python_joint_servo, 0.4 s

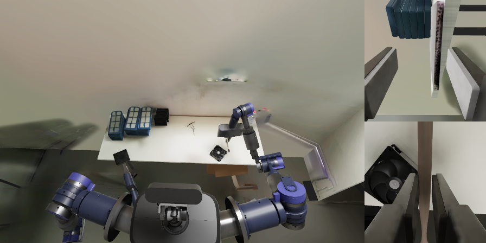R joints 142 -71 -100 -83 29 131 21, 507 -297 128, -1 -1 -100, 10 -100 0, 10. L joints 96 75 -25 -82 81 107 -27, 335 394 20, 89 46 0, 0 0 -100, 40. Camera -150 -33 1322, 56 3 -83, 4 -100 -1
right.servo_j([2.481, -1.235, -1.750, -1.447, 0.511, 2.288, 0.373])
right.gripper.move(0.010)
left.servo_j([1.681, 1.316, -0.428, -1.427, 1.410, 1.866, -0.476])
left.gripper.move(0.040)

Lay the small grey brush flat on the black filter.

right.gripper.move(0.000)
left.servo_j([1.668, 1.315, -0.445, -1.386, 1.383, 1.846, -0.515])
